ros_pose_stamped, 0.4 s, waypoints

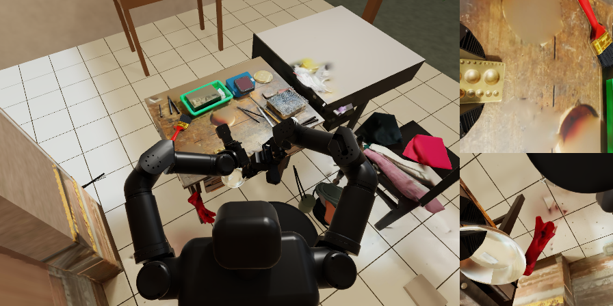R 462 -48 -23, -2 53 -85, -3 85 53, 6. L 553 48 18, 55 26 -79, 43 -90 1, 53. Camera -137 38 1029, 57 -2 -82, -5 -100 -1
right_pose: {position: {x: 0.4622, y: -0.0484, z: -0.0234}, orientation: {x: 0.017, y: -0.962, z: -0.274, w: 0.004}}
right_gripper: {position: 0.0062}
left_pose: {position: {x: 0.5528, y: 0.0483, z: 0.0183}, orientation: {x: -0.923, y: -0.212, z: -0.314, w: 0.067}}
left_gripper: {position: 0.0535}

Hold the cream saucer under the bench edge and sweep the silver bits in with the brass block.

right_pose: {position: {x: 0.4620, y: -0.0485, z: -0.0235}, orientation: {x: 0.017, y: -0.962, z: -0.274, w: 0.004}}
right_gripper: {position: 0.0000}
left_pose: {position: {x: 0.5438, y: 0.0452, z: 0.0164}, orientation: {x: -0.925, y: -0.210, z: -0.310, w: 0.070}}
left_gripper: {position: 0.0128}
